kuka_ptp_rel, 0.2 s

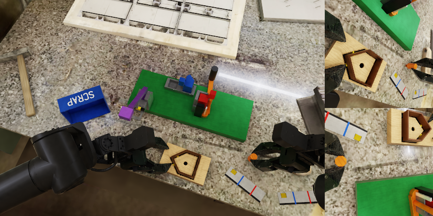R joints -21 -40 28 -107 18 37 80, 429 -178 37, 4 47 -88, 100 -8 0, 20. L joints -5 52 -30 -130 25 47 -25, 361 80 33, 30 -64 -70, -91 -42 0, 45. Camera 168 42 796, 41 12 -90, 27 -96 0

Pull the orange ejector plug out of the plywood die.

R: PTP_REL {A1 0.04, A2 -0.03, A3 -0.03, A4 -0.04, A5 0.03, A6 0.02, A7 -0.08}
R: GRIP(42.6)
L: PTP_REL {A1 -0.01, A2 0.02, A3 0.06, A4 -0.09, A5 0.07, A6 0.10, A7 0.00}
